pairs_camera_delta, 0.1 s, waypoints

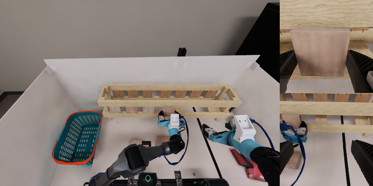R 353 155 548, -4 -18 98, 100 -4 3, 95. L 196 137 810, 2 -56 83, 100 3 0, 77. Camera 1009, -2 -67 -74

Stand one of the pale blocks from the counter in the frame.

R: position x=+0 y=+0 z=+0 | L: position x=+2 y=-7 z=+7 rotation rx=+0.6 ry=+0.8 rz=-1.6 grip=-41
